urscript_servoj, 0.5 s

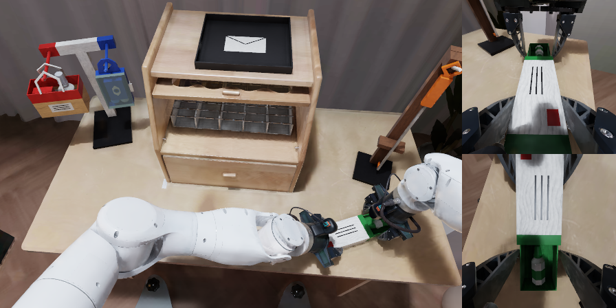R joints 5 -30 -45 -69 15 -19 53, 403 -423 22, -5 13 -99, 94 33 0, 70. L joints 30 -96 18 -67 -73 15 11, 361 -305 23, 25 -72 -64, -94 -33 0, 66. Camera 83 -40 821, 56 3 -83, 5 -100 0
servoj([0.0867, -0.5164, -0.7932, -1.2101, 0.2593, -0.3386, 0.9292]) # right
rq_move(51) # right
servoj([0.5295, -1.6679, 0.3125, -1.1632, -1.2773, 0.2670, 0.1920]) # left
rq_move(62) # left

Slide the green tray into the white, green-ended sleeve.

servoj([0.0125, -0.5829, -0.7857, -0.9506, 0.3094, -0.5279, 0.9442]) # right
rq_move(93) # left
